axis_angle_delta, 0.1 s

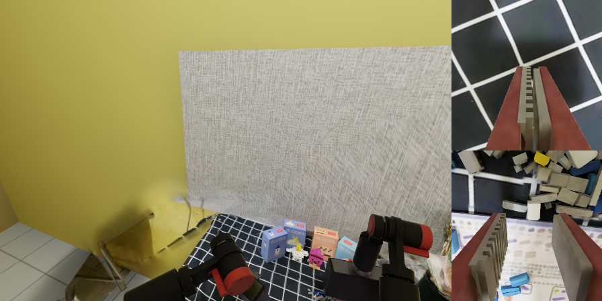R 468 -326 35, -1 1 -100, -23 -97 0, 25. L 499 -65 37, 23 -25 -94, -73 -68 0, 1. Base. Camera 95 1 663, 92 0 -38, 0 -100 0

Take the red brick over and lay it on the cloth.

right position: 0.0 0.0 0.0; rotation: 0.90 0.03 0.44 0.1; gripper: 2.6
left position: 0.2 0.0 -0.2; rotation: 0.56 -0.80 -0.21 0.2; gripper: 0.0
base: 0.0 0.0 0.0
